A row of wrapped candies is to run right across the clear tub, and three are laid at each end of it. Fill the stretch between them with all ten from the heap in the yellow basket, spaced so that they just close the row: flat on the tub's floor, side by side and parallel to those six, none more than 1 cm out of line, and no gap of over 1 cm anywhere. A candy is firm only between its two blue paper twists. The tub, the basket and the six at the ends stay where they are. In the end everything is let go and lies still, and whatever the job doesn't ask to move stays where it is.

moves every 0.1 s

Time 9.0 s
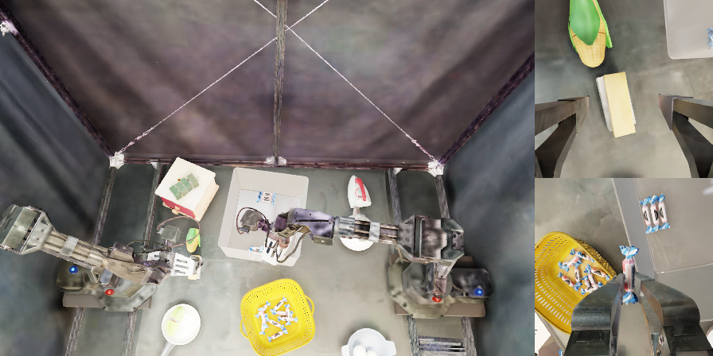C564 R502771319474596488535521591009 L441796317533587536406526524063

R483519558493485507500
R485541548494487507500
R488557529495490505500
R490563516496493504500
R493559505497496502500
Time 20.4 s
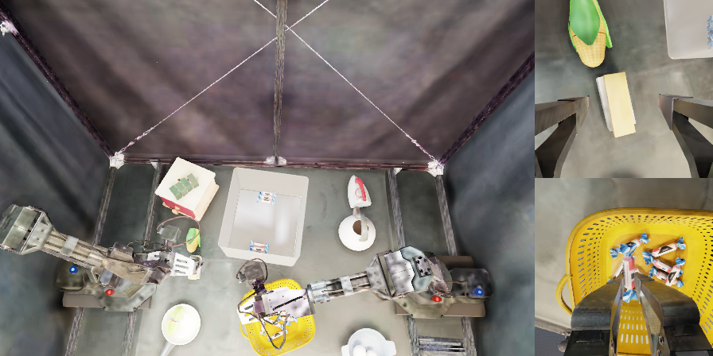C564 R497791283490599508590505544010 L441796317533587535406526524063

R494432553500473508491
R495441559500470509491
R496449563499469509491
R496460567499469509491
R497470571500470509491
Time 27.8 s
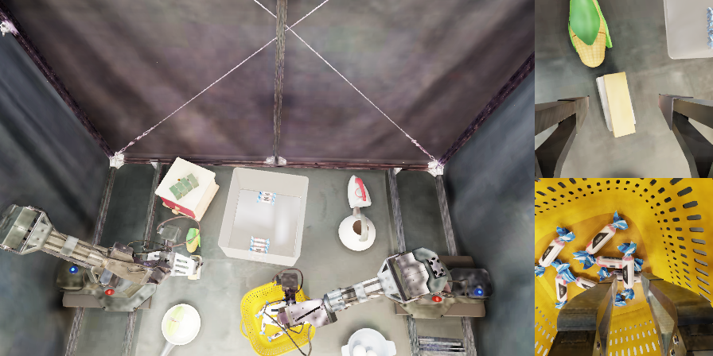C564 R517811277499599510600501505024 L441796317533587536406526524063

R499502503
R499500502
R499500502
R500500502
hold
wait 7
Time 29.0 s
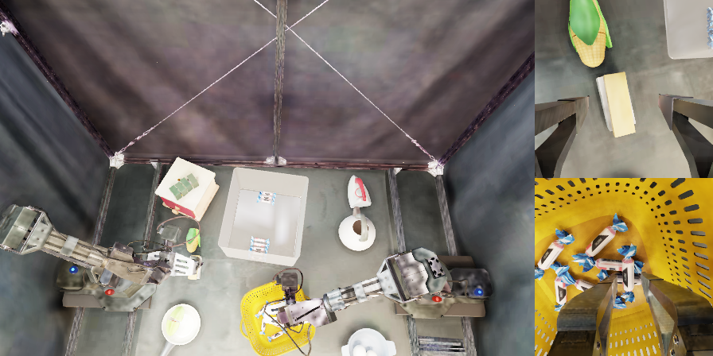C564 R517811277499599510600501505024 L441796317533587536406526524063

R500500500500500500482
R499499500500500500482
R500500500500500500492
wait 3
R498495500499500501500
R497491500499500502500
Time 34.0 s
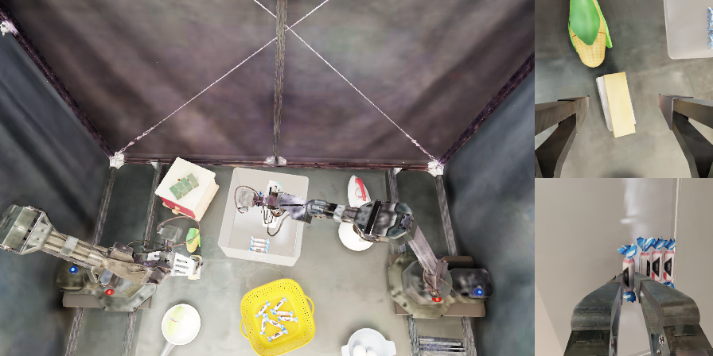C564 R500812368478592531515471595009 L441796317533587536406526524063

R498497502
R497498501
R498497502
R498497501
R498497501
R499498501
R499498501
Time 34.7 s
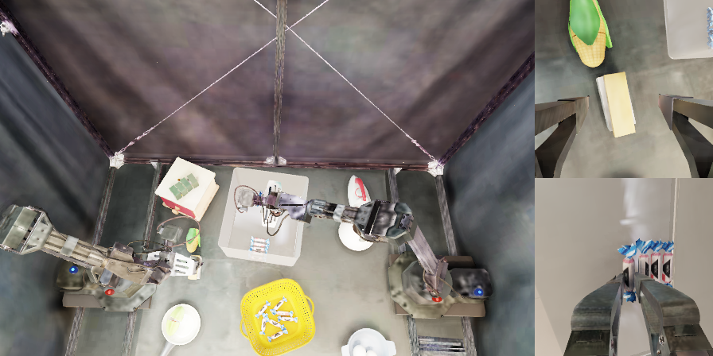C564 R499811369477592532515471595009 L441796317533587536406526524063

hold
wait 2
R501501501499500499514
R500500500500500500509
R500501500500500500506
hold
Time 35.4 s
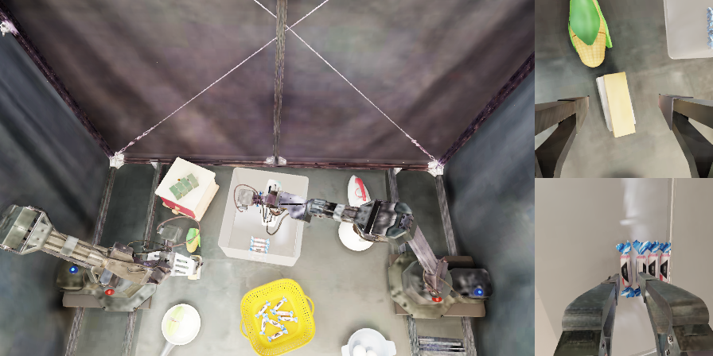C564 R499811369477592532516471594019 L441796317533587536406526524063

hold
hold
R500497500
R499493500501500501500
R497484501502500503500
R495475503502500505500
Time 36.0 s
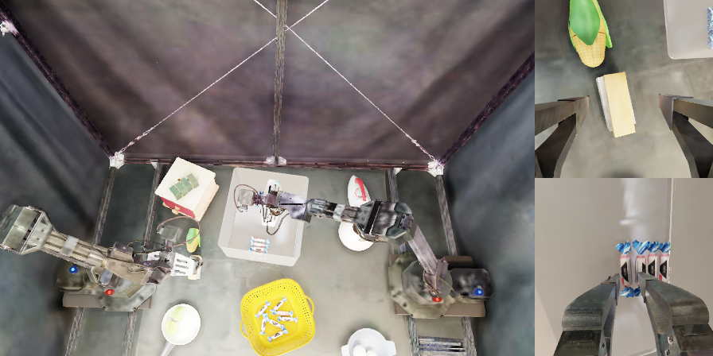C564 R499811369477592532515471594019 L441796317533587536406526524063

R495459500502500504500
R497447499501500503500
R497430494500496502500
R496420488499493501500
R497417476498489499500
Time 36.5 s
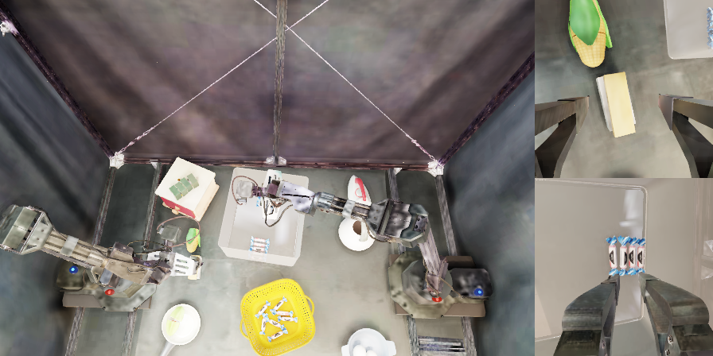C564 R499789368476592530510471595019 L441796317533587536406526524063

R497418465497486499500
R496434445496482498506
R496447430495479497506
R497468420495477496500
R497482415494476495500
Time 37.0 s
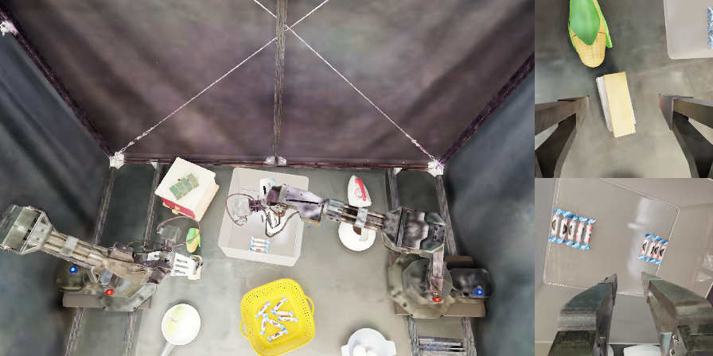C564 R498769344476596517480478595024 L441796317533587536406526524063

R500498416494476494500
R502509418494476493500
R503518420494476493500
R504523421494476493500
R503532424494478494500
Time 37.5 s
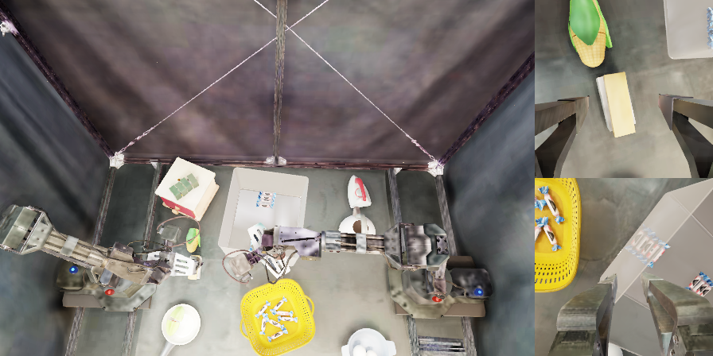C564 R497775310482598502446489583024 L441796317533587536406526524063

R504542428494480493500
R503550436495482493500
R504555443496485493500
R504552458497489495500
R504548470497492496500
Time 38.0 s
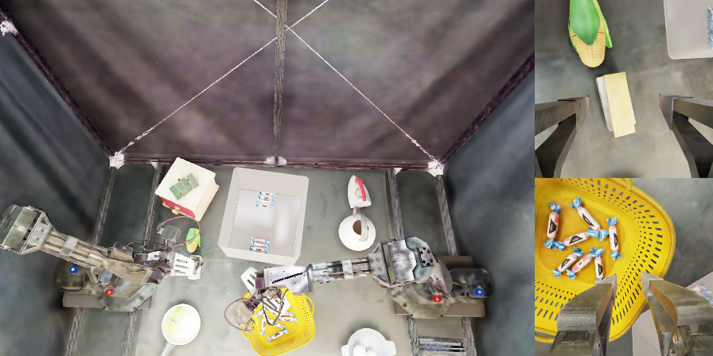C564 R497795287490599493427497569024 L441796317533587536406526524063

R504536483498496498500
R504528491
R504516494
R504509494
R504505494
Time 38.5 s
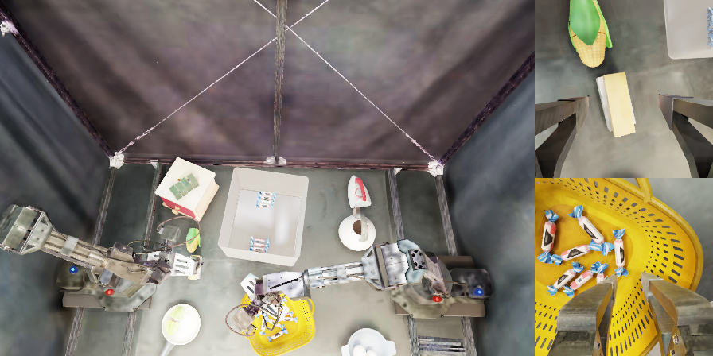C564 R497803285490599492426498568024 L441796317533587536406526524063

R504503494
R503502495
R503502497
R502501498
hold
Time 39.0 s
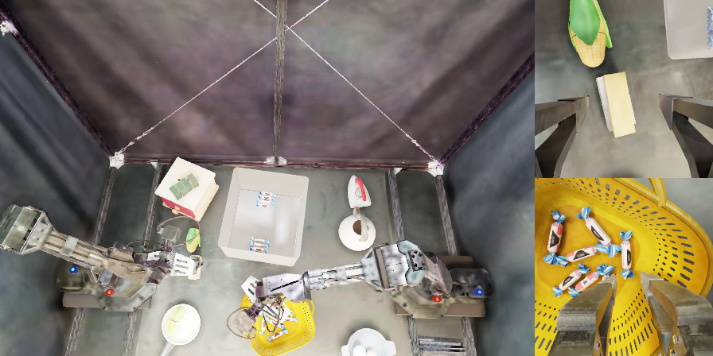C564 R498804283491599491426499567024 L441796317533587536406526524063

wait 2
R500505500
R499510499
R499517498
R498520497500499500500
R499519498
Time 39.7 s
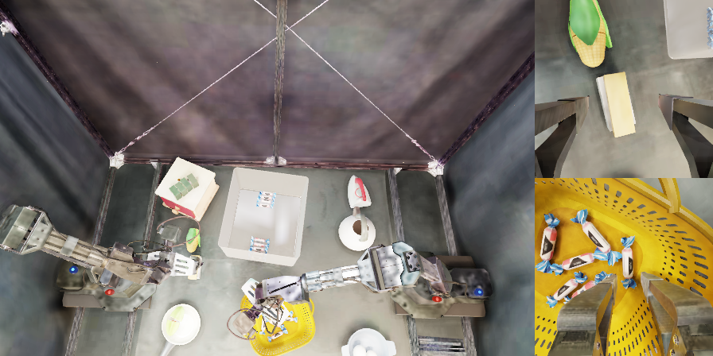C564 R498810283492599491425500567024 L441796317533587536406526524063

R498515498
R499511499
R498508499
R499504500
hold
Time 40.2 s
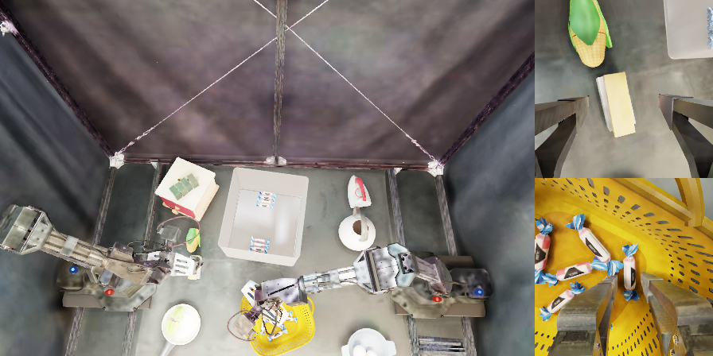C564 R497814282492599491425500566024 L441796317533587536406526524063

hold
hold
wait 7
R500500499500500500482
R500500499500500500482
R499500501500500500492
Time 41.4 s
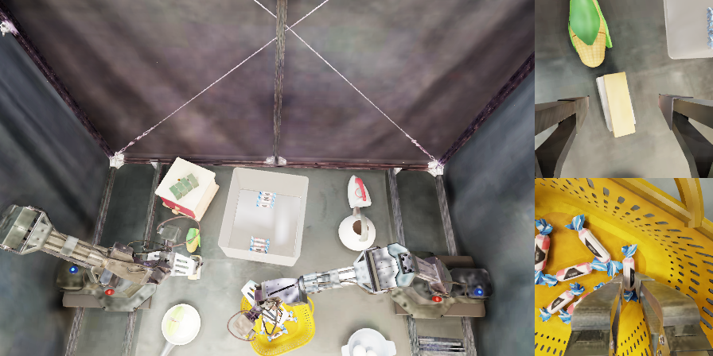C564 R497814282492599491425500566010 L441796317533587536406526524063

R499500500
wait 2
R499495499500500501491
R498493500500500502491
R495483499500500504491
R493475499499500506491
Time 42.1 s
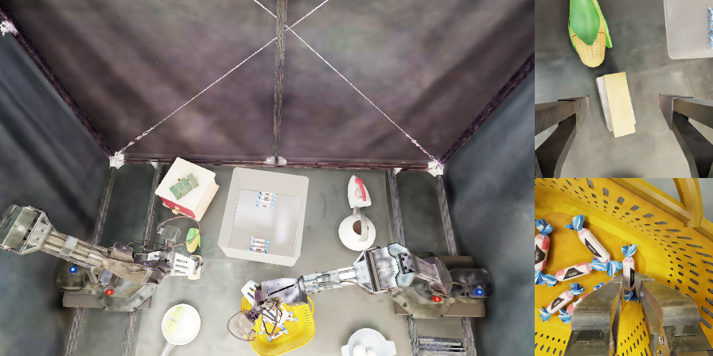C564 R497813282491599491425499566010 L441796317533587536406526524063

R493457500499500506491
R495445500499500504491
R496431509500504504491
R495421518500507505491
R495421537500514506491
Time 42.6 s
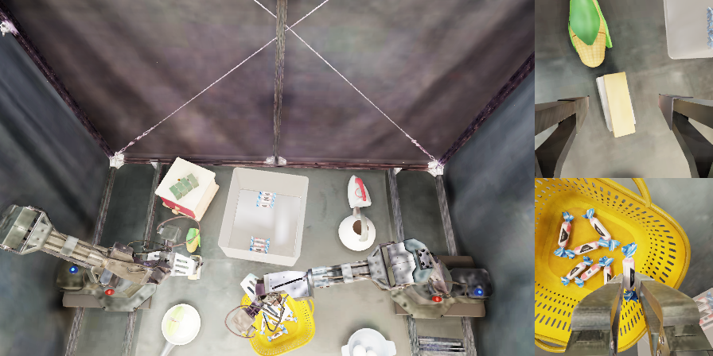C564 R497792284489599491427498569010 L441796317533587536406526524063

R497426554501519506491
R498439571501525506491
R499449577502527507491
R500461580502528507491
R501469582502529507491
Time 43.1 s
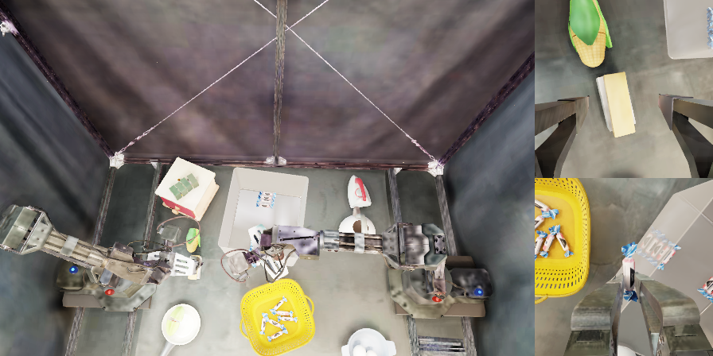C564 R497773314482598499458493590010 L441796317533587536406526524063

R501480583502529507491
R502488584502529507491
R501503582502528507491
R500517580502526507491
R500538570502523505491
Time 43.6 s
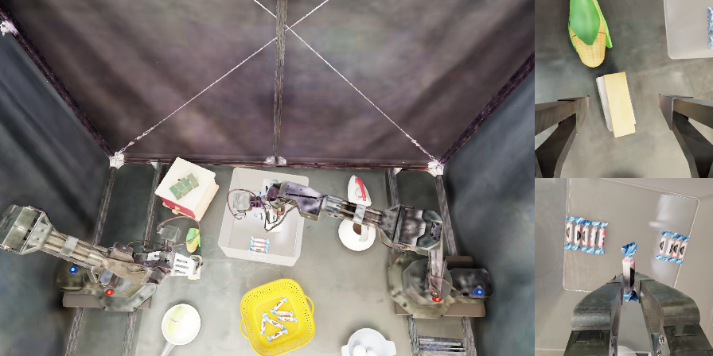C564 R499773346476597509495490599010 L441796317533587536406526524063

R501551561502520504491
R501564542501514502491
R501569529501508502491
R501563517501504501491
R501554511
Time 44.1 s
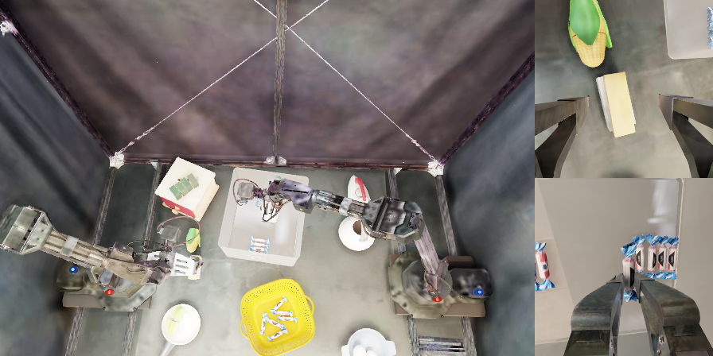C564 R499802363475596515514488598010 L441796317533587536406526524063

R501538508
R502526507
R502513506
R502505506
R502501505
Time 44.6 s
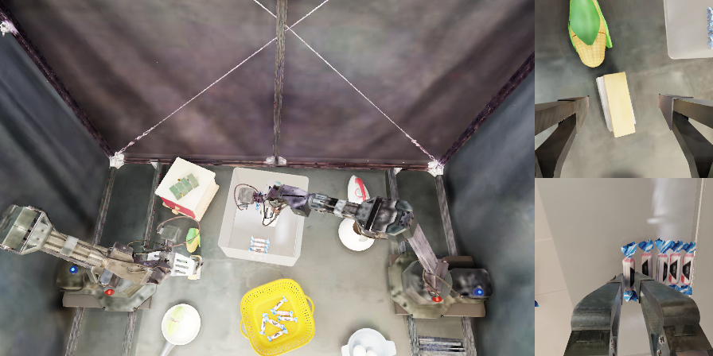C564 R499811364475596515514488598010 L441796317533587536406526524063

R502499505
R502499505
R502499505
R501499504
R500499502
hold
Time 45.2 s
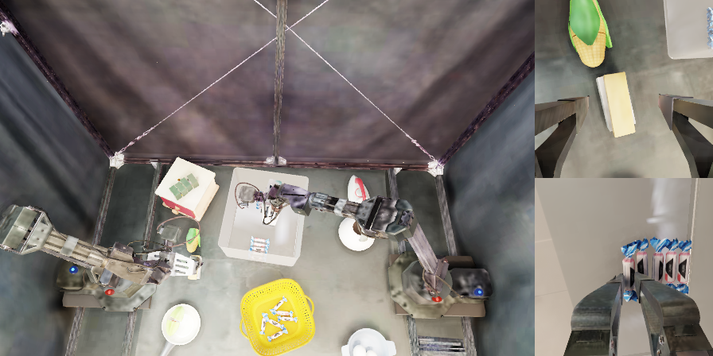C564 R499811365475596516515488598010 L441796317533587536406526524063

hold
hold
R499499500500500500514
R500499500500500500509
R500500499500500500506
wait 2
